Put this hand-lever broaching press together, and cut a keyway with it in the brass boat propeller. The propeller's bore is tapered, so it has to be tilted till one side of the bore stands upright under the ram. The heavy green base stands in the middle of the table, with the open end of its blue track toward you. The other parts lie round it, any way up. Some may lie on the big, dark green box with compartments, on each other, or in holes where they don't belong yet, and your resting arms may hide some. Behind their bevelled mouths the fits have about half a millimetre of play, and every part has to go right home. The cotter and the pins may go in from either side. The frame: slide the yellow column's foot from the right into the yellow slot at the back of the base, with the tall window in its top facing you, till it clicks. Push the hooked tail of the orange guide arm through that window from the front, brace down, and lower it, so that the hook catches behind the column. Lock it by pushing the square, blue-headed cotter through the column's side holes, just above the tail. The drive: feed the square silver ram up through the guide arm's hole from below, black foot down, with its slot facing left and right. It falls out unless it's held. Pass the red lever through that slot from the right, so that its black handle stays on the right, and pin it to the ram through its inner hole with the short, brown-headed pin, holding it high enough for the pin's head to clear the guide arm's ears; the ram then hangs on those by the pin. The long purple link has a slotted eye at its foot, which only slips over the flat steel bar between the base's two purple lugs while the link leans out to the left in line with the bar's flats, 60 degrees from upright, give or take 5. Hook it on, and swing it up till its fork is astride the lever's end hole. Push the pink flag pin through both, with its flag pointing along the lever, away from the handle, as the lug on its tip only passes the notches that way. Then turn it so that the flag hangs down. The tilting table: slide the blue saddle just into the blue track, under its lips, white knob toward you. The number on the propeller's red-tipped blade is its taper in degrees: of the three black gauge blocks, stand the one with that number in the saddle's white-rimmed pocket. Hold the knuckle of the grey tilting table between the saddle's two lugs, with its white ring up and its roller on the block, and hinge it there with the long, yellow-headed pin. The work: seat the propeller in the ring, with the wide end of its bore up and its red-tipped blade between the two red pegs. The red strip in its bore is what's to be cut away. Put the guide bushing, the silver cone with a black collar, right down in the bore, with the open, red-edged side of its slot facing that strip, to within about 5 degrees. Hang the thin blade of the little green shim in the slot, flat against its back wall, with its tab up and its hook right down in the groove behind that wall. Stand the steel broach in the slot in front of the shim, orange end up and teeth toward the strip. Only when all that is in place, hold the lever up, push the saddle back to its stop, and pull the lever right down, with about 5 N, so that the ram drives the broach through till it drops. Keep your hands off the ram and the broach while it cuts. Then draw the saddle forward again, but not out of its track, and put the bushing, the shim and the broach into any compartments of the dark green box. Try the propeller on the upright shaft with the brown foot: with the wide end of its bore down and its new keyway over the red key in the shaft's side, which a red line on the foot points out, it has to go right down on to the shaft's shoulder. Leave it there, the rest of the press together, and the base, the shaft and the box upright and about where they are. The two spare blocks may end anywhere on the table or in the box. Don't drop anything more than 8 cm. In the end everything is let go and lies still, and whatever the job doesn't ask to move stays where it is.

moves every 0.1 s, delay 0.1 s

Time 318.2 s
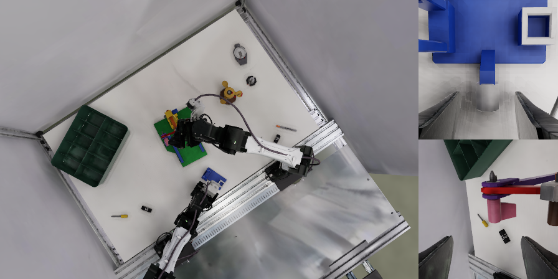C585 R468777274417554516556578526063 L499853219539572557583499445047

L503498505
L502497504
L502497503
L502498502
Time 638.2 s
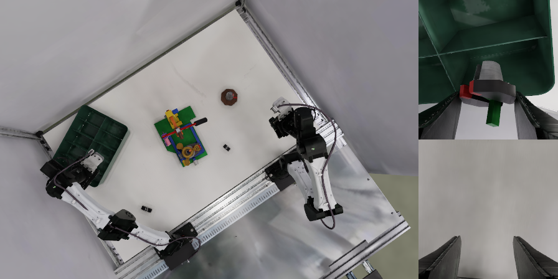C585 R564801295455574550576503565049 L369829235508596525576510436046

L493517504503500506490
L492515505504500506490
L491509505504500506490
L491507505504500506490
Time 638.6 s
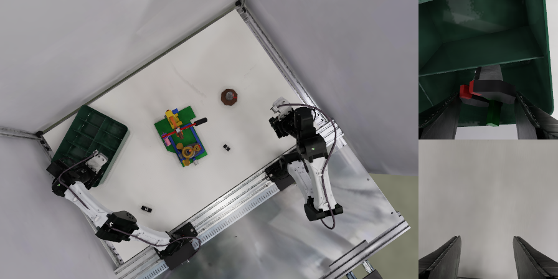C585 R564801295455574550576503565049 L370838234509597524576508436046

L492505504503500505490
L494505503503500504490
L495503502502500504490
L496503502502500503490
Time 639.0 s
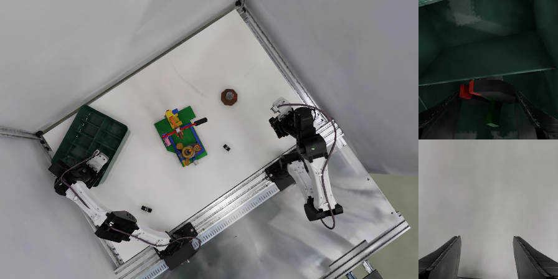C585 R564801295455574550576503565049 L369841235508596525576510436046

L496504501502500503490
L497504501
L497507501
L497505501
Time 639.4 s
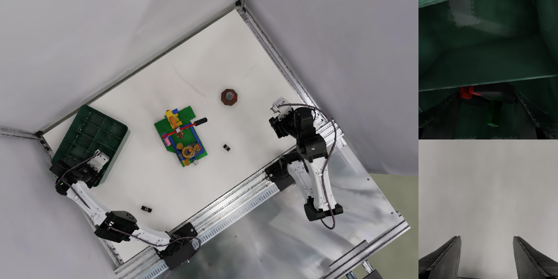C585 R564801295455574550576503565049 L369844235508596525576511436046

L497501501
L497499501
L498498500
L498497500
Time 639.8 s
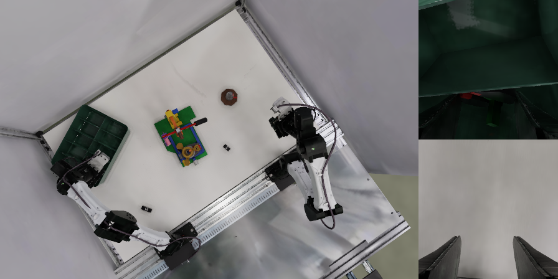C585 R564801295455574550576503565049 L369845235507596526576511436046

L498497500
L498496500
L498494500
L498494500
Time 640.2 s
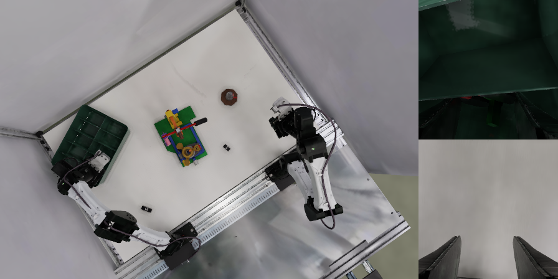C585 R564801295455574550576503565049 L369846235507596526576512436046

L498495500
hold
L500502499
L500502499
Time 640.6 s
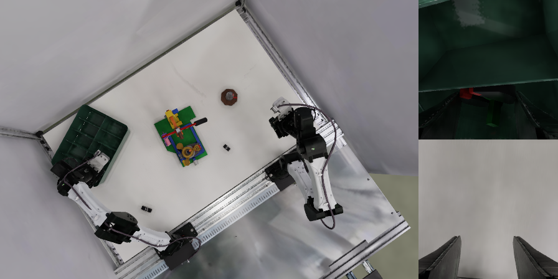C585 R564801295455574550576503565049 L368844235505596527575514436046

L500502499
L500502499
L500502499
L500502499
L500502499
L500502499
L500502499
L501502500
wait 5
L500502500499500499514
L500502500499500499512
L500501500499500499511
L500503500
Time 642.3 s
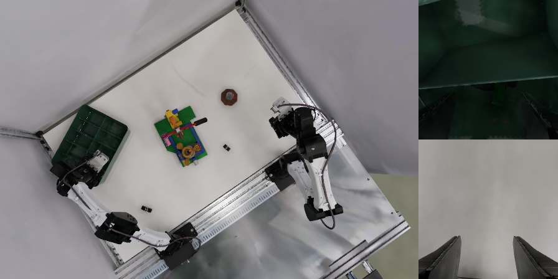C585 R564801295455574550576503565049 L367843236504596528575515436057

L502505499
L502506499
L501503499
hold
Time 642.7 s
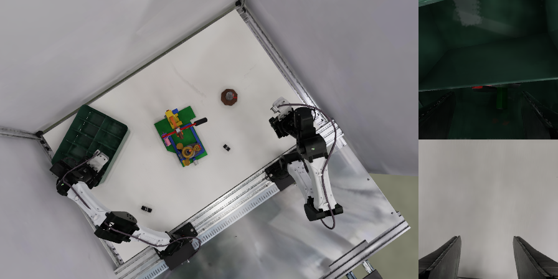C585 R564801295455574550576503565049 L368844236505596527576514436057

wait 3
L499496501
L499493501
L499487501
L500482500
L502475498
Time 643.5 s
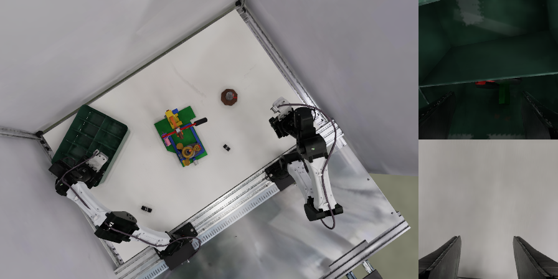C585 R564801295455574550576503565049 L367842236505596527576514436057

L503469497
L505464496
L507461495
L518472502501499496500
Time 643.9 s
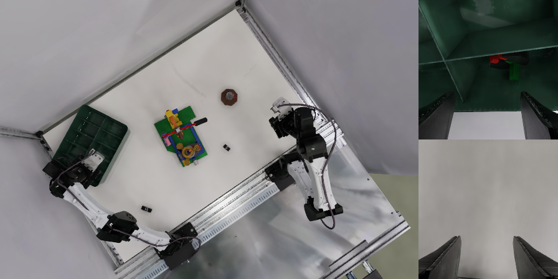C585 R564801295455574550576503565049 L366831237503596529575517436057

L529484510503499494500
L540495518506498491500
L548490527511497490500
L537480525513497494500
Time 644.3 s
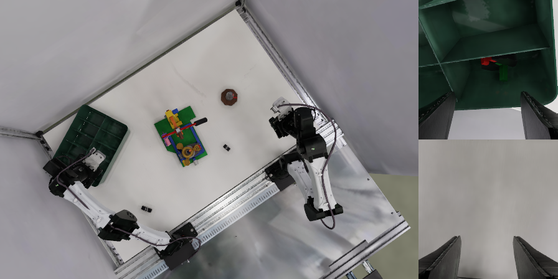C585 R564801295455574550576503565049 L372830238509596527576511436057

L533472527516496495494
L533472527518495495494
L541477528518495492495
L536481525515497493500
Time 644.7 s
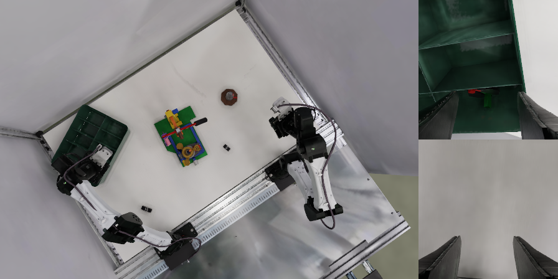C585 R564801295455574550576503565049 L382828243515592535579511440052

L537478527516497492500
L538478525517497491500
L546480523517497489500
L538479520515498491500
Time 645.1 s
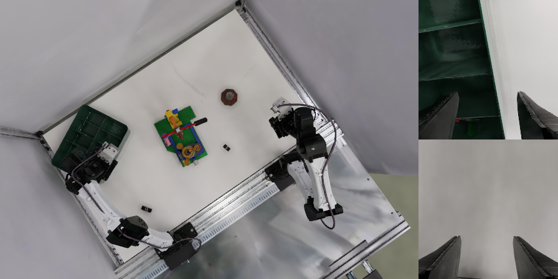C585 R564801295455574550576503565049 L393826248522588543581508443051

L539476522516499491494
L541477520516499490494
L549480517516499487495
L541480515514500490500
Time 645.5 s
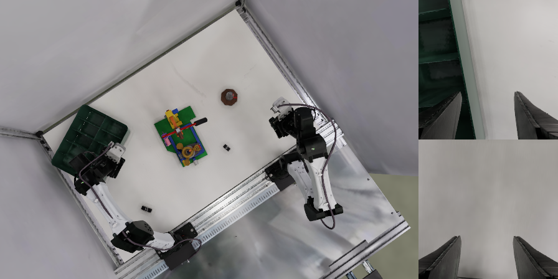C585 R564801295455574550576503565049 L405824251529581550583505444046

L541477515515500489500
L542478513515501488500
L550480510514501486500
L542481509512501488500
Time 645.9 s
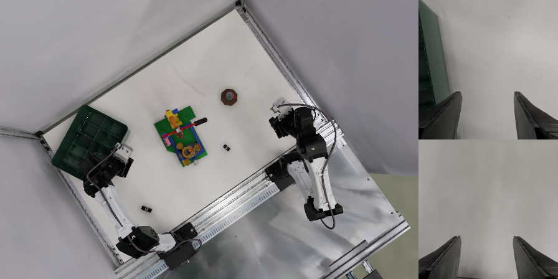C585 R564801295455574550576503565049 L416823253537574556583501445046

L543479508513502488494
L544479506513503486494
L551482501513503484500
L556482504515505482500
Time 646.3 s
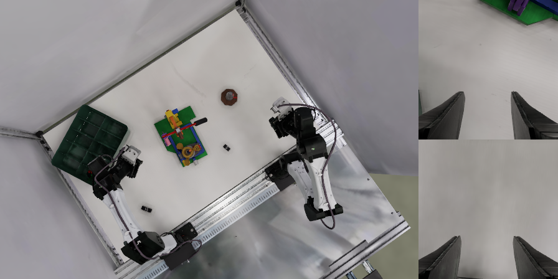C585 R564801295455574550576503565049 L428821253545567559582494444040

L557482507517506481500
L544481510516505484500
L538483518518505484500
L535484525521505483500
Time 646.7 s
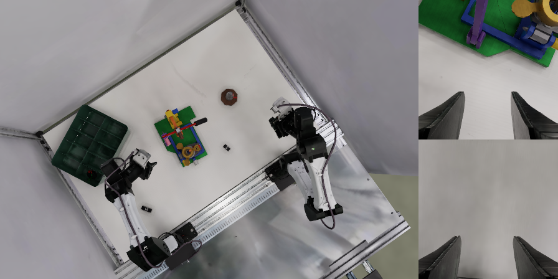C585 R564801295455574550576503565049 L442820253556554562579486440040

L534492532524506481500
L532497537525507481500
L531492534528510482500
L532491527528514483500
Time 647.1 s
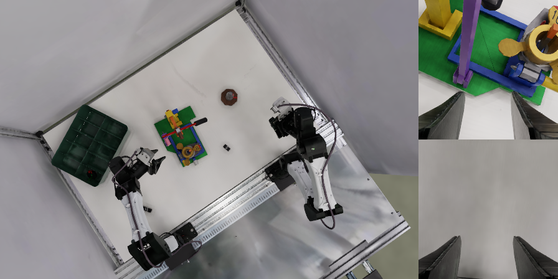C585 R564801295455574550576503565049 L451823260565535567575482437040

L536488510527518486500
L536483498525520490500
L533481491522519493500
L528483486519517496500
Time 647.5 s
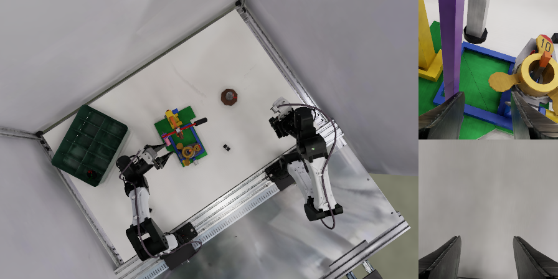C585 R564801295455574550576503565049 L459825264576513564565484426040

L523488483515514498500
L519492482512512500500
L516494483510510500500
L514496485508509501500
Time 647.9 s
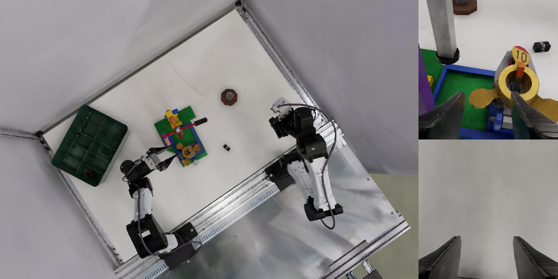C585 R564801295455574550576503565049 L464823261582504557557492418040

L514498485507508500500
L514499485506508500500
L514500485506508500500
L512500486505507501500
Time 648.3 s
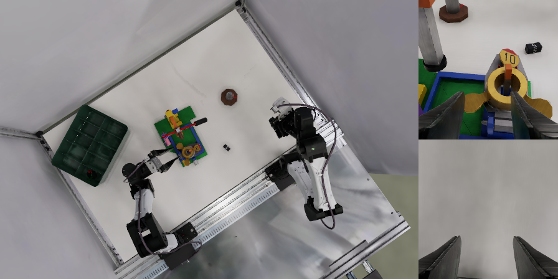C585 R564801295455574550576503565049 L466822258585501553553496415040

L510499489504505501500
L508499491503504501500
L508499492502503501500
L507499493502503501500
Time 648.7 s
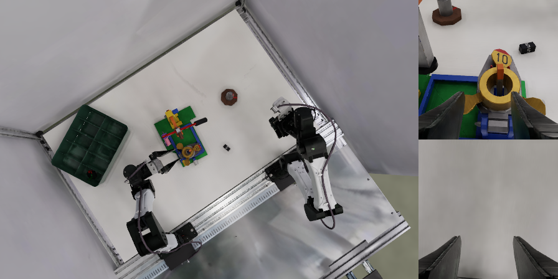C585 R564801295455574550576503565049 L467822257586500550550497414040

L507499493502503501500
L506498493
L504497495
L502496497
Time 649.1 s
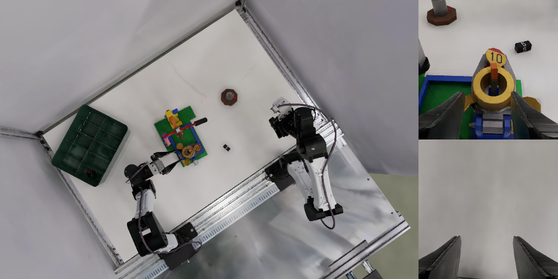C585 R564801295455574550576503565049 L468823256588500548548498412040

L500497499
hold
hold
hold
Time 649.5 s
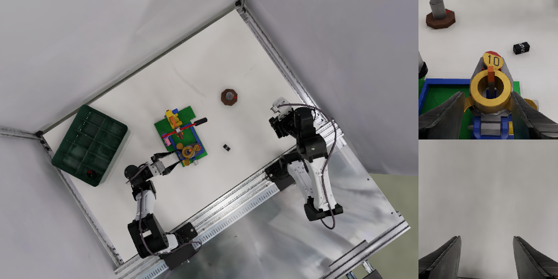C585 R564801295455574550576503565049 L469822255588500548548500412040

hold
hold
L505492505500491499500
L510484510501483498500
L512477512501476498500
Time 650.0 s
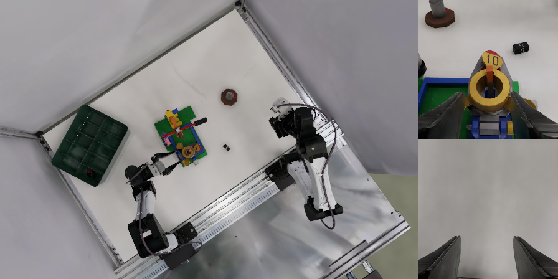C585 R564801295455574550576503565049 L470823254587500549549497413040

L508468517504471499500
L499468517505468499500
L494474515504466498500
L490484515501465497500
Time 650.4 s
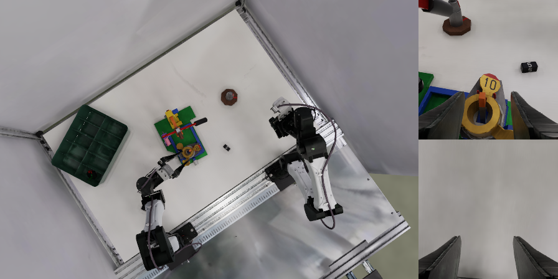C585 R564801295455574550576503565049 L476816255576499565565499424040

L489489516501465497500
L489492520500464497500
L489496523499464497500
L490500528499463497500
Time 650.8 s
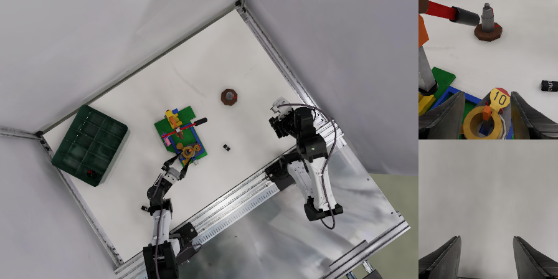C585 R564801295455574550576503565049 L479812258557498582582500443040

L490501532499462498500
L490502530500462499500
L490504528500461500500
L489502523501461501500
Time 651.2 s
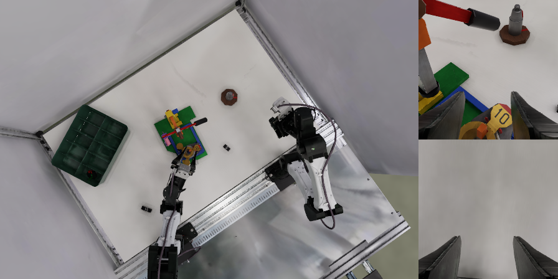C585 R564801295455574550576503565049 L484814264534501594594499466040

L489497519502460502500
L490492510504460502500
L490492504504460502500
L491494494503460502500
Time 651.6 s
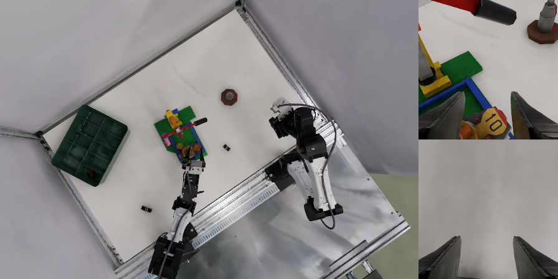C585 R564801295455574550576503565049 L488818267508505600600503492040

L491494488503460502500
L493494478504460503500
L494495471503460503500
L492498466502462503500
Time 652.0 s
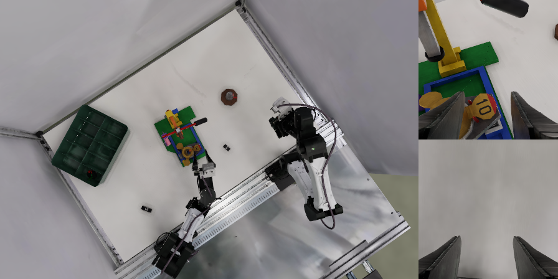C585 R564801295455574550576503565049 L492819263481504598598509519040

L490495467503465501500
L488496470503469500500
L487498479502476500500
L486502492502482500500
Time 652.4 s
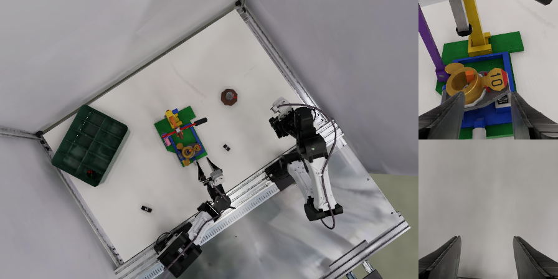C585 R564801295455574550576503565049 L493819254458502591590513542040

L485505502502487499500
L487506508503490498500
L489503509504492497500
L489500510505493496500
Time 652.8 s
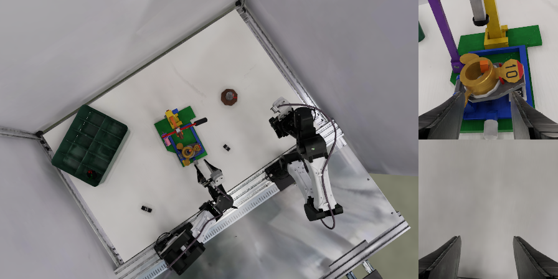C585 R564801295455574550576503565049 L490822253450502587586517549040

L491499510504494496500
L492499510504495496500
L493501510504495497500
L496500509504496497500
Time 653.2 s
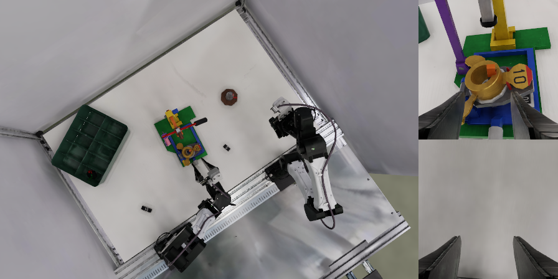C585 R564801295455574550576503565049 L487822254447501585584516552040

L498499508504497497500
L499496507504497496500
L500495506504497496500
L500496506504497496500
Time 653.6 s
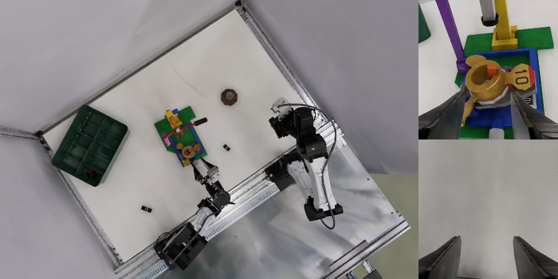C585 R564801295455574550576503565049 L486823255447501585584517552040

L499496506504497496500
L499497505503497497500
L499499503502498498500
hold
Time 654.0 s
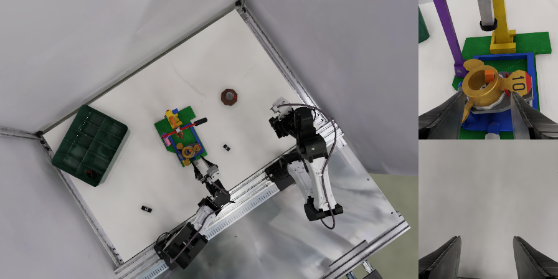C585 R564801295455574550576503565049 L486822257446501584583514554040

hold
hold
hold
L493504506
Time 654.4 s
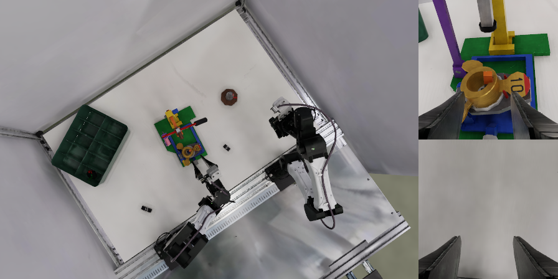C585 R564801295455574550576503565049 L486822257445500584583513554040

L489508511
L489509513
L492508514
L497505513501503500500
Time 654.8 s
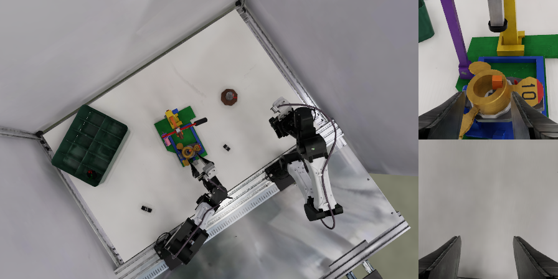C585 R564801295455574550576503565049 L482825259442501581581513558040

L498503513501503500500
L499503511501503500500
L500502509500503501500
L500501509500504501500
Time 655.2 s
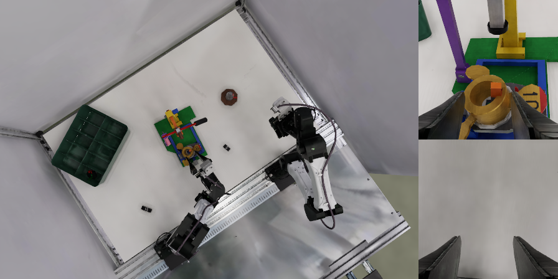C585 R564801295455574550576503565049 L480827262441500581580511558040

L500502509500504501500
L499503509499504502500
L499503509499503502500
L501501507499503502500
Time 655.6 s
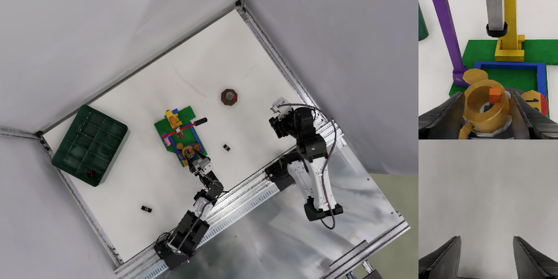C585 R564801295455574550576503565049 L479828264442500581581510558040

L502499505499503502500
L503499503499503502500
L503499502499503502500
L503499502499503502500
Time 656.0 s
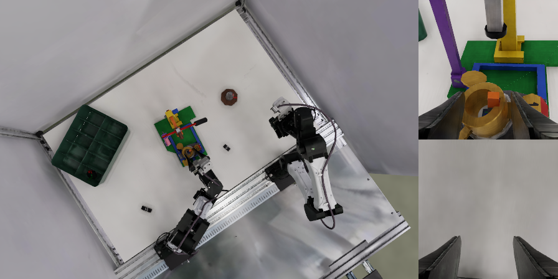C585 R564801295455574550576503565049 L478828265442500581581510558040

L503499502499503502500
L503500502498503502500
L502500501
hold
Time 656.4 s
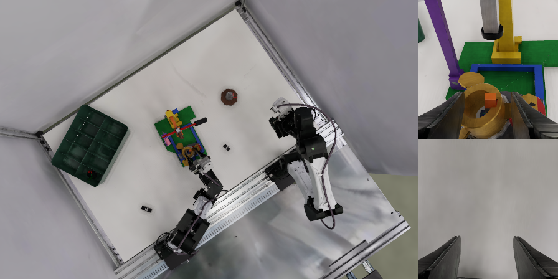C585 R564801295455574550576503565049 L479828265443500582582511556040

hold
hold
hold
hold
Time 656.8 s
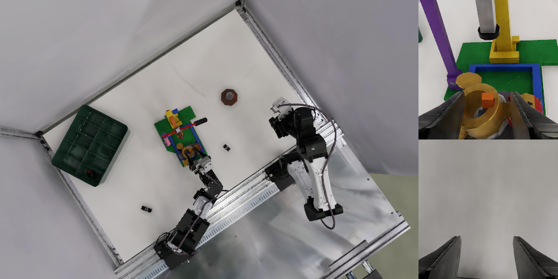C585 R564801295455574550576503565049 L479828265444500583582512555040

hold
L499499499501500500460
L499498499501500499460
L499498499501500499473
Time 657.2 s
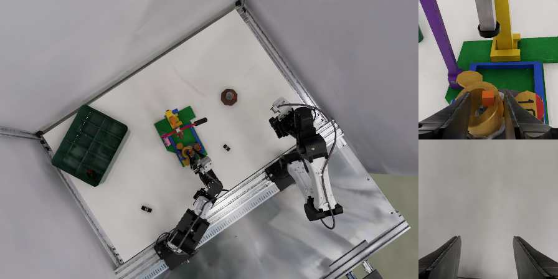C585 R564801295455574550576503565049 L479828266445500584583513554021

L498498498501498499486
L498498498501498499486
L498498498501498499486
L498498498
L498498498
L498498498
L498498499
L498498499
